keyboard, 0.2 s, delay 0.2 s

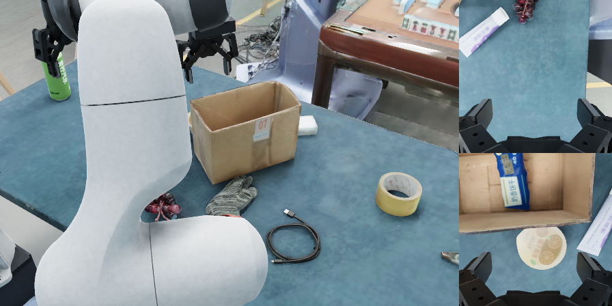R -50 605 1019, 5 100 -5, -93 3 -37, 85. L -317 503 886, -3 100 -3, -56 -4 -83, 85. Camera 796, 0 64 77, 100 0 0

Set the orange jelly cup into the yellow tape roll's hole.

R> a3 f5 w5 e1 j1 x1
